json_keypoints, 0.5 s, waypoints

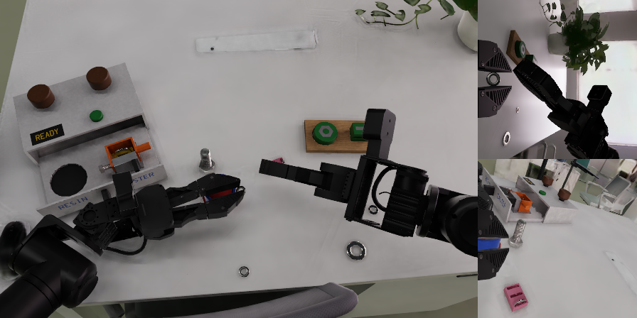R 478 -47 97, 51 69 -51, 16 -66 -74, 14. L 443 20 89, 25 -96 -9, -97 -25 0, 18. Camera 147 37 767, 47 -4 -88, -8 -100 0
{"right": {"points": [416.7, -130.2, 157.3, 475.6, -35.9, 109.0, 481.1, -58.0, 84.2]}, "left": {"points": [412.3, 135.2, 99.3, 424.2, 14.7, 88.8, 461.3, 24.5, 88.7]}}

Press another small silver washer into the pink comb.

{"right": {"points": [396.5, -131.0, 147.3, 457.0, -29.9, 118.7, 461.1, -46.5, 89.2]}, "left": {"points": [412.4, 135.3, 99.3, 433.1, 17.1, 88.9, 452.5, 22.2, 88.9]}}
